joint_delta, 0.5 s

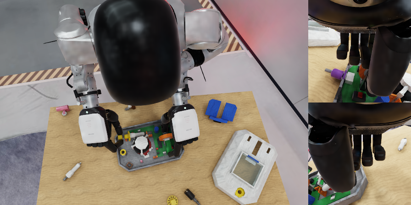R joints 19 -16 -4 -45 -56 3 1, 130 -106 232, 3 50 -87, 100 -7 0, 14, tips 4 98 210, -9 157 198, -14 78 131, -32 80 122, -51 87 115. L joints -20 30 -56 -42 50 69 24, 164 60 225, 11 -64 -76, -99 -9 -6, 68, tips -51 -72 187, -71 -195 182, -50 -79 119, -66 -79 108, -83 -84 96. Camera 295 -6 895, -39 5 -92, 13 99 0

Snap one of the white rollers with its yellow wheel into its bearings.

R499513520498479507499486t500500500i500500500m500500500r500500500 L500500500500500500500475t500501500i500501500r500500500l500500500
